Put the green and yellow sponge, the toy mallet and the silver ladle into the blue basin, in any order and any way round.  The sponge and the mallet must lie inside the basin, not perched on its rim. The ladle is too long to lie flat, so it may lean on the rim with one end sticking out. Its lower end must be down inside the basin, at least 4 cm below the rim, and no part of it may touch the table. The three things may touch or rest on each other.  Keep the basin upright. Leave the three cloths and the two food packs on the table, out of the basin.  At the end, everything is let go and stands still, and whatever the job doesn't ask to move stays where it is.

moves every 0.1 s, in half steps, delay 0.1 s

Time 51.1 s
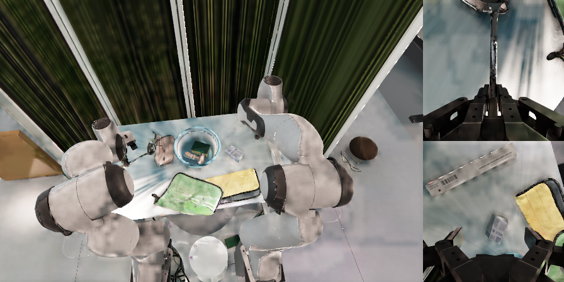C557 R558749423500600500471500404085e559645311 L398775395498600498558500418012e427645304

L564486521493498509490
L562486521493498509490
L563486525493498509490
L561488525492498511490
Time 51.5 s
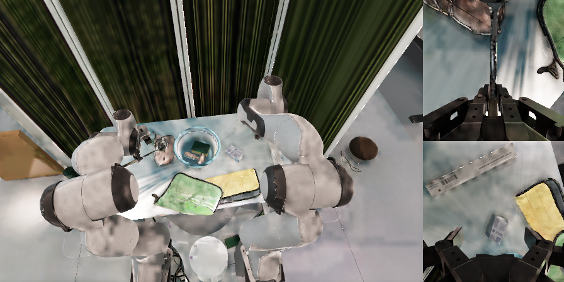C557 R558749423500600500471500404085e559645311 L412772399492599494559500419012e429645305

L563490525492498511490
L565490523493498509490
L563492523493498509490
L561490525493498509490
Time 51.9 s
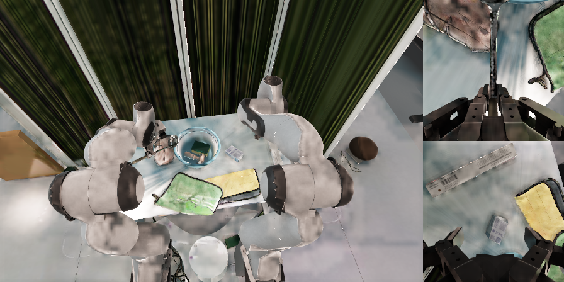C557 R558749423500600500471500404085e559645311 L425770404485598488560500420012e432645310

L563494525493500509490
L565494525493500507490
L565494525493498507490
L565494525493498509490
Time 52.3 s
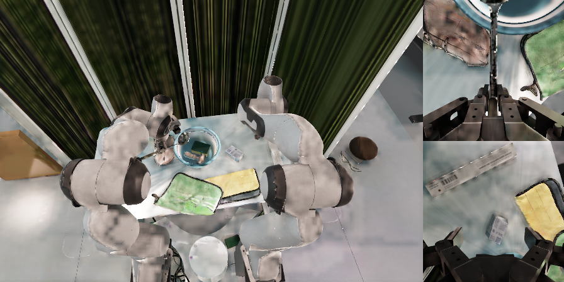C557 R558749423500600500471500404085e559645311 L439768409479596484560499420012e436647317

L565496525493498509490
L567498526493498509490
L565504525493498509490
L563510525492498511490
